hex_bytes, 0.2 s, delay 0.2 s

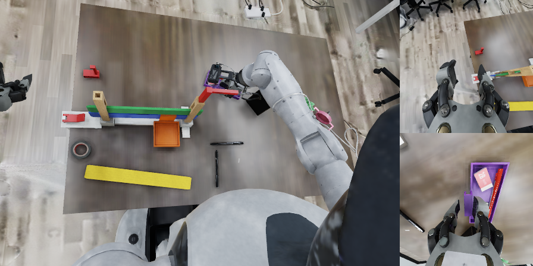R 323 839 414, -25 96 7, 29 0 96, 30. L -300 605 275, 10 56 82, 99 0 -12, 47. Camera 875, 25 94 25, 97 -26 0

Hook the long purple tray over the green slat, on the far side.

7FF8068028048077FBFFF8008008008008008009C5
